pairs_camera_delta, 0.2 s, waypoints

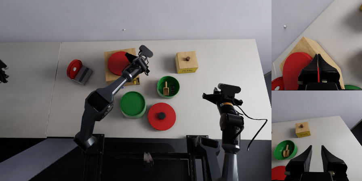R 396 1 791, 20 -52 83, 97 19 -12, 24. L 10 -173 977, -1 -31 95, 77 60 20, 0. Camera 1031, -5 -30 -95

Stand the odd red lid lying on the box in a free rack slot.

R: position x=+0 y=+0 z=+0 rotation rx=-0.1 ry=+0.0 rz=+0.0 grip=+1 | L: position x=+0 y=-2 z=+4 rotation rx=+0.3 ry=+0.1 rz=+0.0
